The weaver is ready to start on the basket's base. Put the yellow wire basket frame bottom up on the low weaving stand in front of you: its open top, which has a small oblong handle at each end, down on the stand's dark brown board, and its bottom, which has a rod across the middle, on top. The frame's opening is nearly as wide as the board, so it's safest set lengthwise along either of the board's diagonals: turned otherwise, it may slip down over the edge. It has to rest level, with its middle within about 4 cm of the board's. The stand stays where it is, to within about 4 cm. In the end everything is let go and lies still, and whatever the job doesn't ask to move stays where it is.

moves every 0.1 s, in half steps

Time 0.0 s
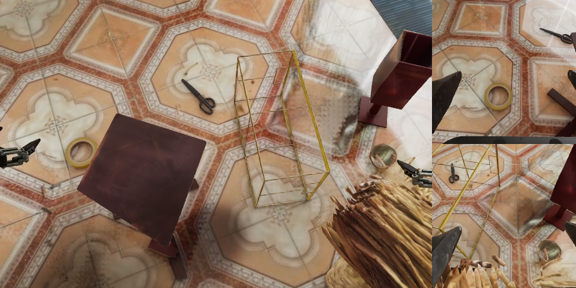C564 R613704344466558574590498544102e627660198 L387704355528557578595497469102e389672209

R473502508498502500460
R445504517496506499460
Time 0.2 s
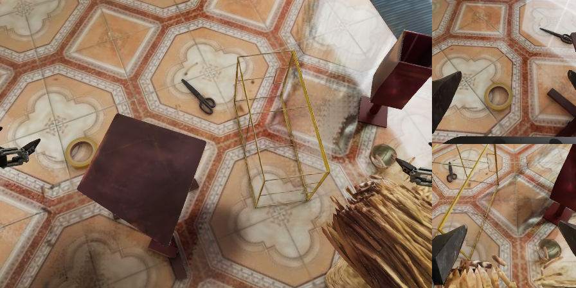C564 R611705345468560573591498541082e627661199 L387704355528557578595497469102e389672209

R425502520496504499460
R422500522496502499478e517488522
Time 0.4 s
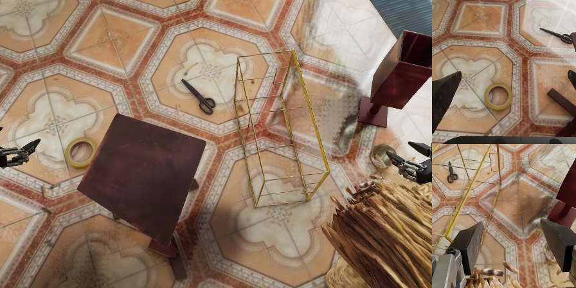C564 R604706347469561573592499539057e627663201 L387704355528557578595497469102e389672209

R423500520496502499490e525480527
R425508514494502497500
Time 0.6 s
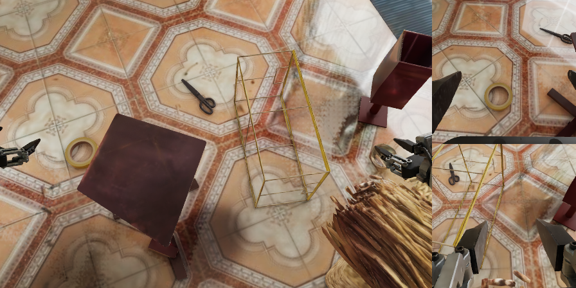C564 R597706349471563572593499538052e629661204 L387704355528557578595497469102e389672209

R423508516496504499500
R425502520498504500500e515496540
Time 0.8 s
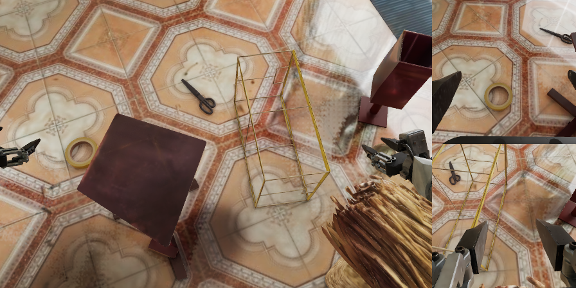C564 R590707351473564572593499535051e629663207 L387704355528557578595497469102e389672209

R425504518498502500500e530474548
R427508517496500497500
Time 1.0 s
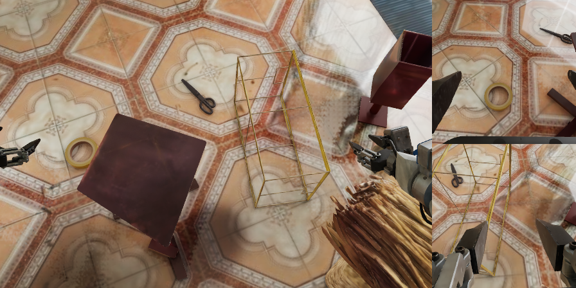C564 R583708353474565572594499534051e632661212 L387704355528557578595497469102e389672209

R427510515496502499500
R427508517496502499500e518490565
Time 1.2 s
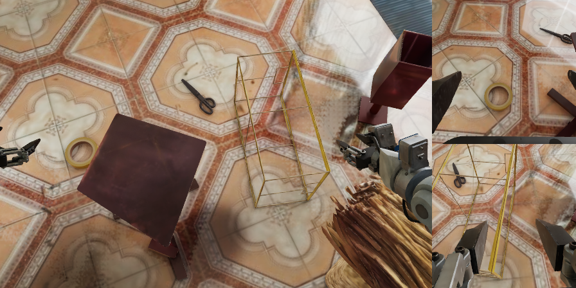C564 R576710354476566571595500533051e633661218 L387704355528557578595497469102e389672209

R427508517496502499500e515490571
R429508517496502497500
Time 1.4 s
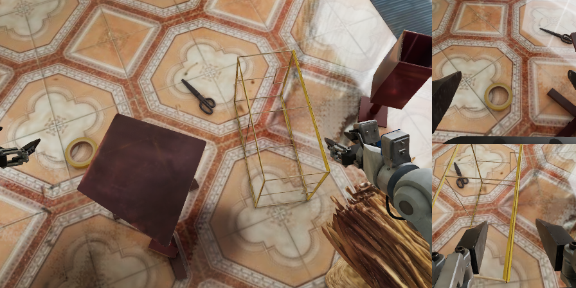C564 R570711356477567570595500531051e634660225 L387704355528557578595497469102e389672209

R427510517496502499500
R427508519498502500500
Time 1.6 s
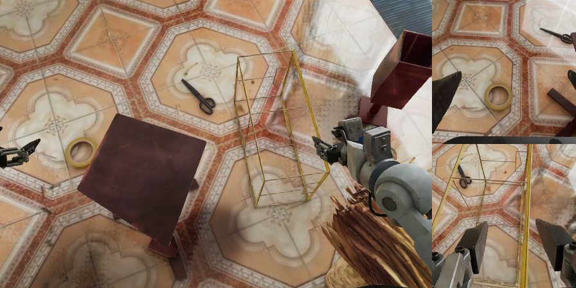C564 R563712358478568570595500530051e633662231 L387704355528557578595497469102e389672209

R431510519498502500500e487514571
R431512517496504499500e482516572
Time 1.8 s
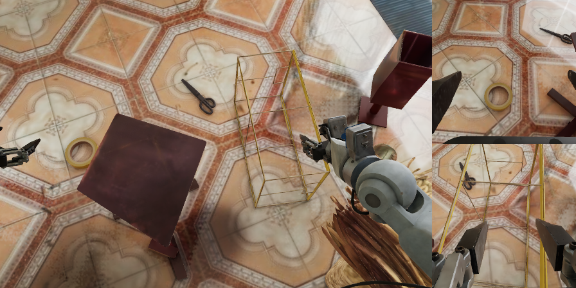C564 R556713360480569569596500528051e631665238 L387704355528557578595497469102e389672209

R437514520496504497500
R433514521496502499500
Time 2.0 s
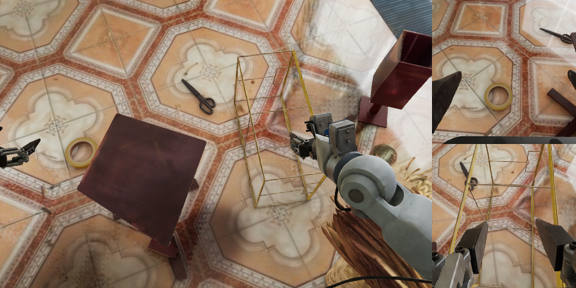C564 R550715361481570568596500527051e628668245 L387704355528557578595497469102e389672209

R435516520494504499500e463524568
R437516522496506497500e459522569
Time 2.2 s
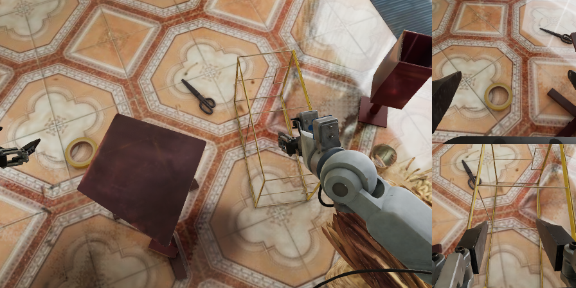C564 R543717363483572567597500525051e624671251 L387704355528557578595497469102e389672209

R436518524496506499500
R439522522494504499500
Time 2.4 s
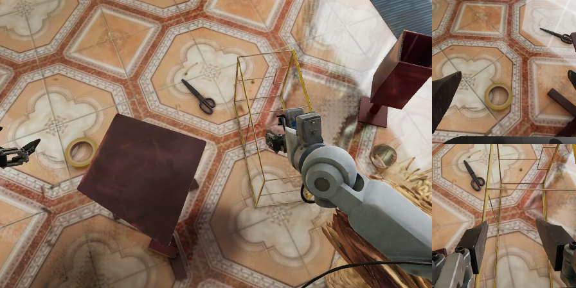C564 R537719365484573567597500523051e619674257 L387704355528557578595497469102e389672209

R466512516e478500543
R472512514498504500500e486490543
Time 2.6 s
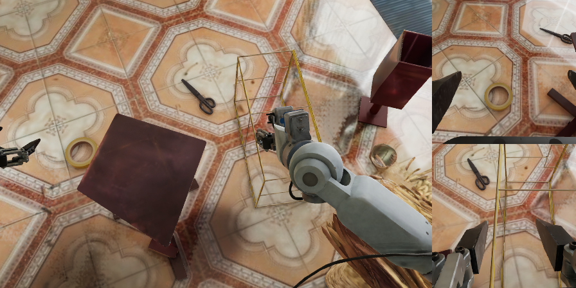C564 R533720367485574566598500522051e615675262 L387704355528557578595497469102e389672209

R475514519496506497500
R464518513494504499500
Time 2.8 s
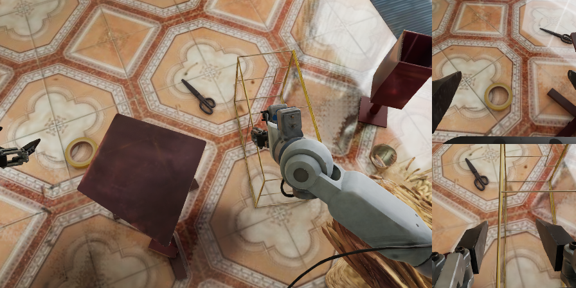C564 R530722368487575565598500520051e613675265 L387704355528557578595497469102e389672209

R480508512e491486535
R489510511498502498500e503474537
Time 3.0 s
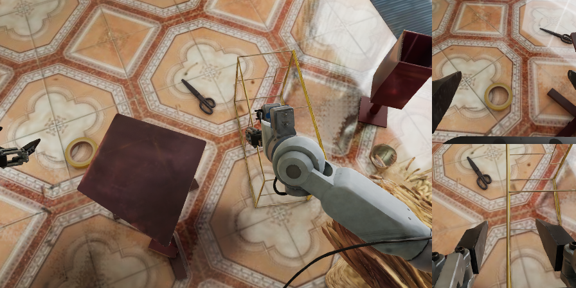C564 R528723369487576564598501519051e611675268 L387704355528557578595497469102e389672209

R496510516499504496500
R490514513
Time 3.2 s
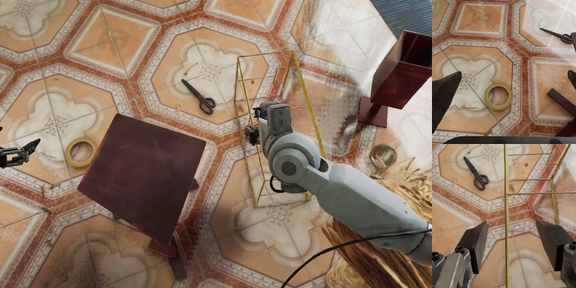C564 R527724370489576564598500518051e611673271 L387704355528557578595497469102e389672209

R490512511498502500500e498478530
R493510509498504500500e505468537
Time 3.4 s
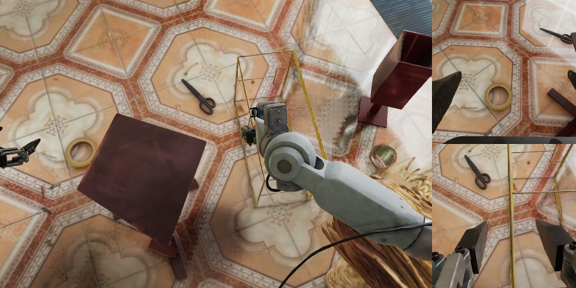C564 R526725371489577563599500517051e610672274 L387704355528557578595497469102e389672209

R496506512
R495508509498502498500
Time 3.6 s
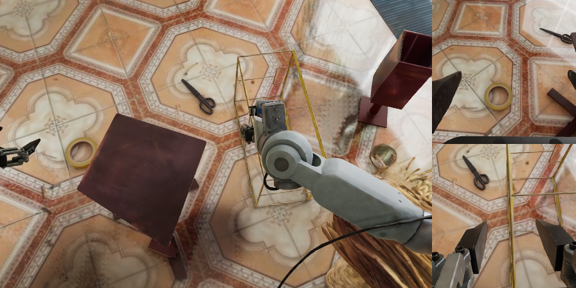C564 R525726372490577563599500516051e610670276 L387704355528557578595497469102e389672209

R495508507e497480526
R495502505e503478523
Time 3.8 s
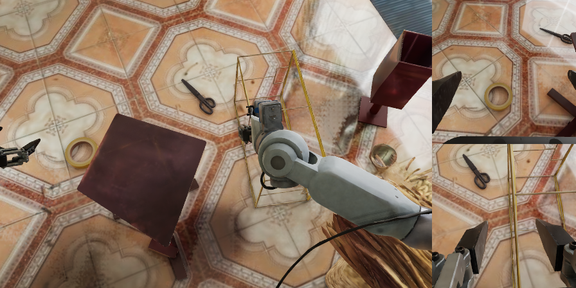C564 R524727372490578562599500515051e610669278 L387704355528557578595497469102e389672209

R503498504
hold
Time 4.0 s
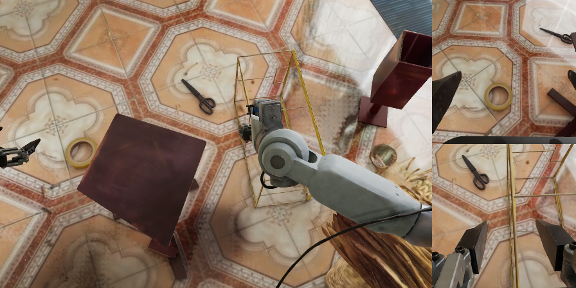C564 R524727373491577563599499515051e610668279 L387704355528557578595497469102e389672209

hold
hold
R497520520498502500481
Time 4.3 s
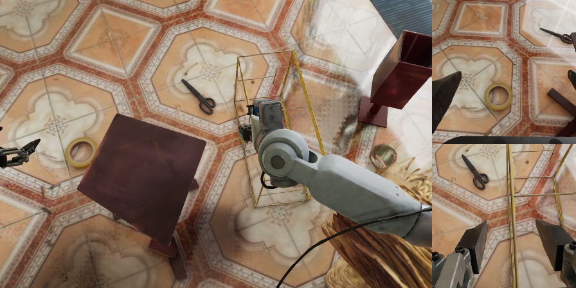C564 R524727373491578562599500515049e609668279 L387704355528557578595497469102e389672209

R495540538498502502481
R496550544498500500487
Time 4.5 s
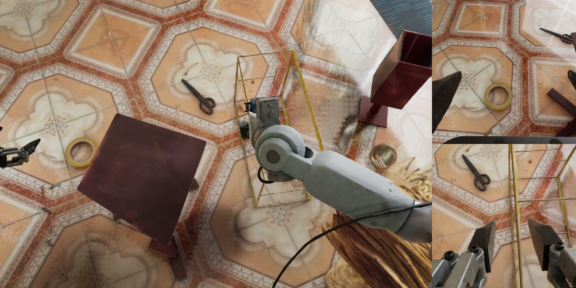C564 R523731377490578562599500515034e607668281 L387704355528557578595497469102e389672209

R503550541e484488526
R501530526e493482525
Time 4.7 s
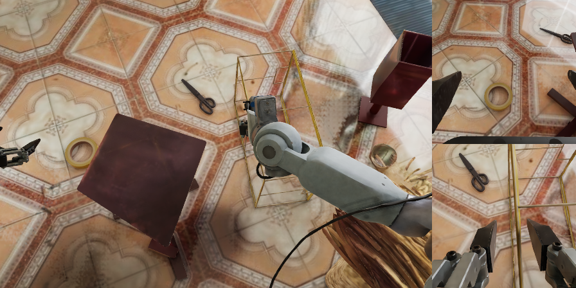C564 R523736381491578561599500515033e606668283 L387704355528557578595497469102e389672209

R503524523
R497526522
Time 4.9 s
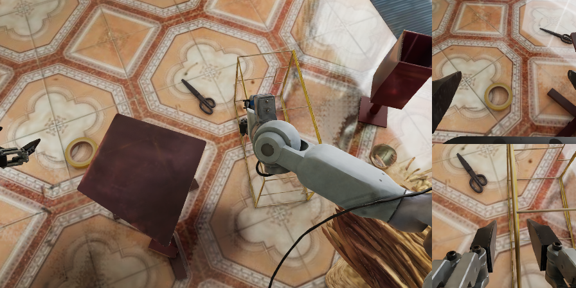C564 R523738383491578561599500515033e605667285 L387704355528557578595497469102e389672209

R499528520
R500518514
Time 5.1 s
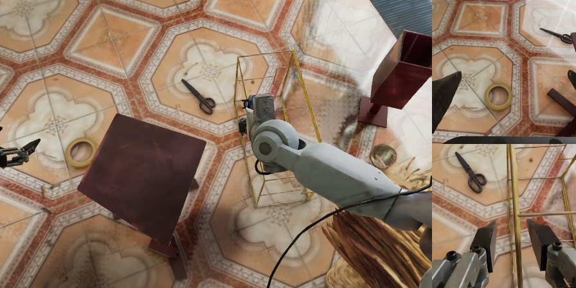C564 R523741384491578561599500515033e603667286 L387704355528557578595497469102e389672209

R500512512e496486516
R498512512e498484518
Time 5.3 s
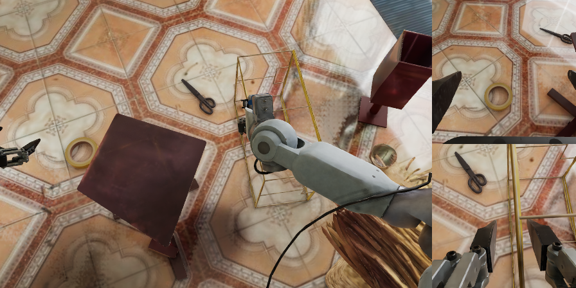C564 R523742385491578561599500515033e603666287 L387704355528557578595497469102e389672209

R500512512
R501514510
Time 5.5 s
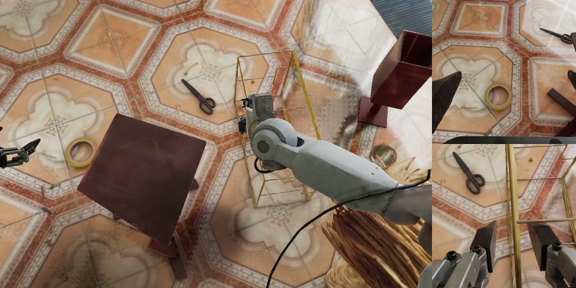C564 R523743386491578561599500515033e602666288 L387704355528557578595497469102e389672209

R497512510
R498510512
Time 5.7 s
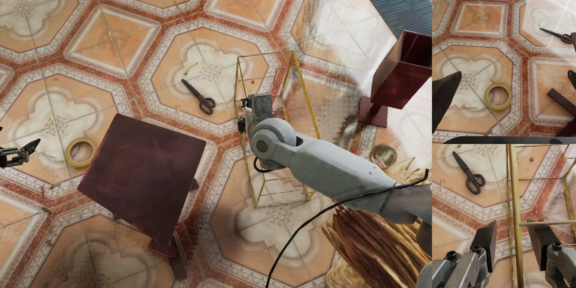C564 R523744387491578561599500515033e602666288 L387704355528557578595497469102e389672209

R499508510
R499504506e499490510
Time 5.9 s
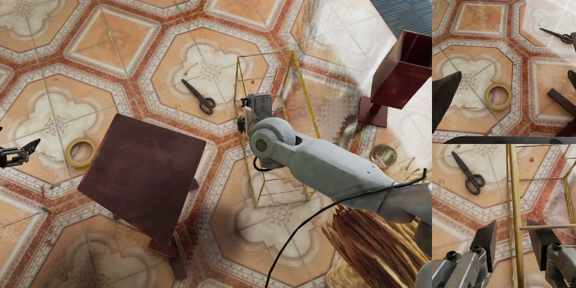C564 R522745388491578561599500515033e601666289 L387704355528557578595497469102e389672209

Re501490508
hold
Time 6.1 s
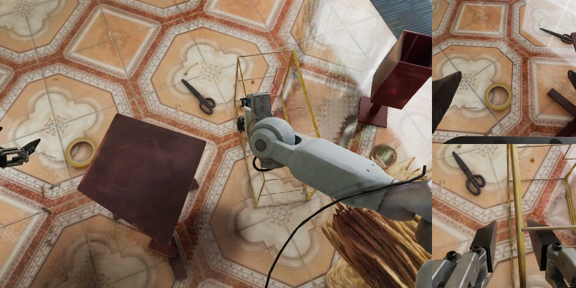C564 R522745388491578561599500515033e601665289 L387704355528557578595497469102e389672209

hold
hold
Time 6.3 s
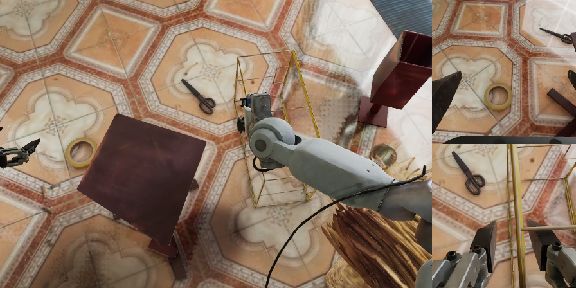C564 R522745388491578561599500515033e601665289 L387704355528557578595497469102e389672209

R500500500500500500468
R500500500500500500468
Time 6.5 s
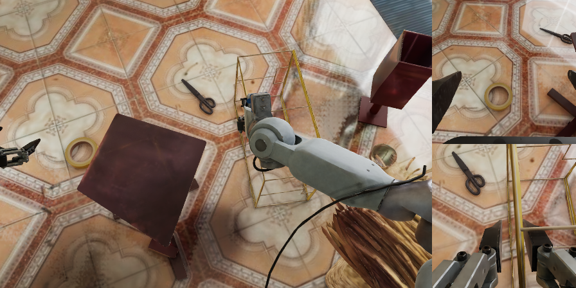C564 R522745388491578561599500515013e601665289 L387704355528557578595497469102e389672209

R500500500500500500479
hold
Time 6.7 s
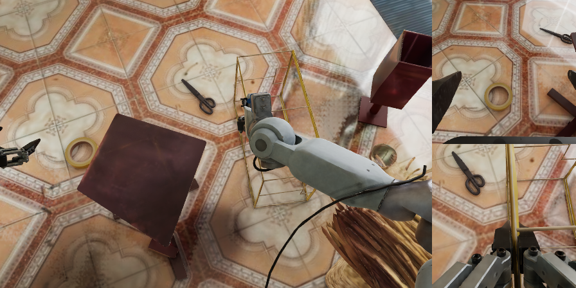C564 R522745388491578561599500515005e601665289 L387704355528557578595497469102e389672209

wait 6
R500452500
R500404500
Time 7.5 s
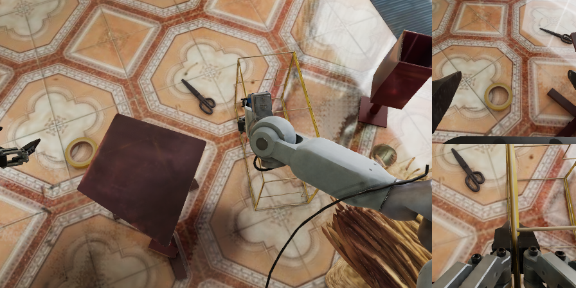C564 R523742386492580560599499515005e602663290 L387704355528557578595497469102e389672209

R494368511
R490360515508500503496
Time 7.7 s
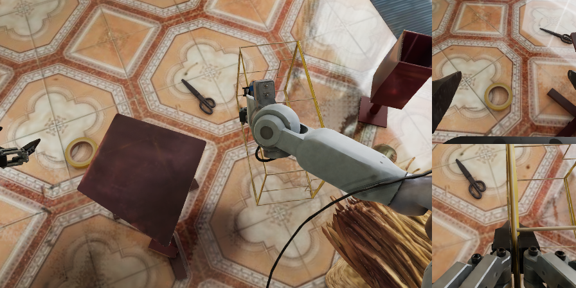C564 R523729387492579560599500514005e604660291 L387704355528557578595497469102e389672209

R491368507505500505496
R495370505503498506496
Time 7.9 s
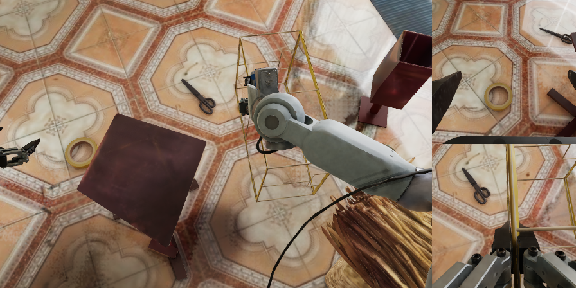C564 R522718387490579560599501515005e606657292 L387704355528557578595497469102e389672209

R499414510e517460512
R500460512e507476509
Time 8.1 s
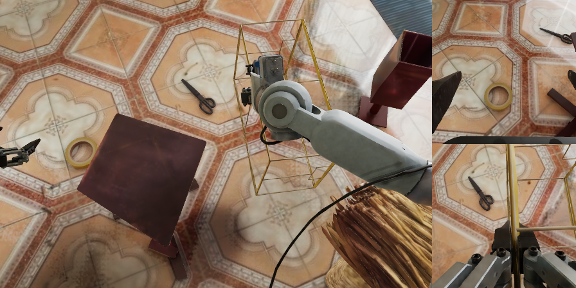C564 R522711388489578561599502515005e608653293 L387704355528557578595497469102e389672209

R500494502
R498496502
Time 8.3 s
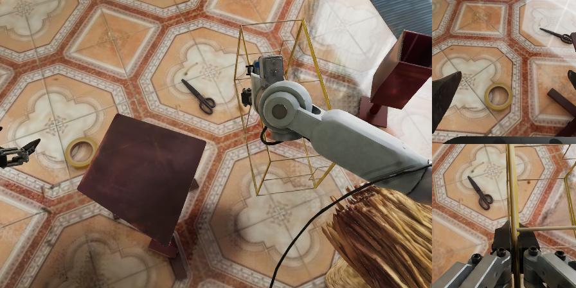C564 R522711388489578561599502515005e608653293 L387704355528557578595497469102e389672209

R499494504
R499494504
R499494504
R500494502
R500494502
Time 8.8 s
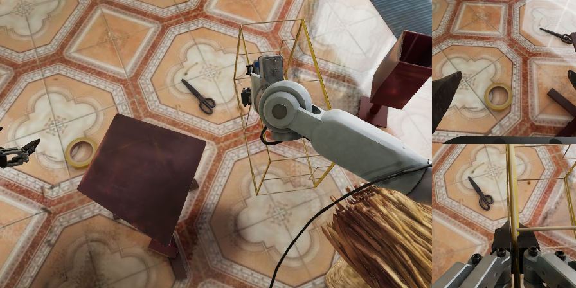C564 R522711388489578561599502515005e608653293 L387704355528557578595497469102e389672209

R500496502
hold
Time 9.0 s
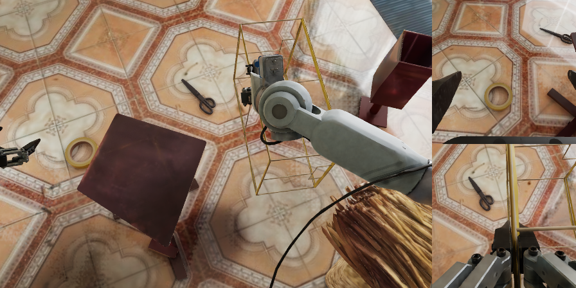C564 R522710388489578561599502515005e608653293 L387704355528557578595497469102e389672209

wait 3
R502452500499500506496
R506406499496500512496
